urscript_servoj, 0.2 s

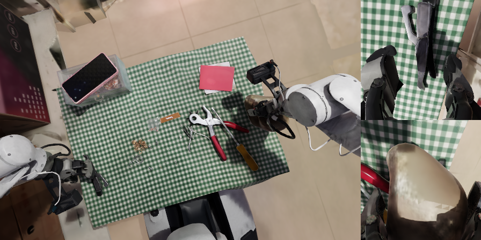R joints -45 -23 30 -101 -17 25 69, 359 -345 80, 8 2 -100, 13 -99 -1, 101. L joints -7 -57 55 -72 123 -15 58, 316 292 59, -45 -15 -88, -17 98 -8, 55. Camera 374 -71 683, 3 0 -100, -29 -96 -1
servoj([-0.7853, -0.4037, 0.5183, -1.7651, -0.2988, 0.4441, 1.1983]) # right
rq_move(40) # right
servoj([-0.1294, -0.9874, 0.9615, -1.2553, 2.1446, -0.2678, 1.0064]) # left
rq_move(139) # left

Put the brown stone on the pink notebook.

servoj([-0.7847, -0.4015, 0.5213, -1.7671, -0.2973, 0.4433, 1.1957]) # right
rq_move(95) # right
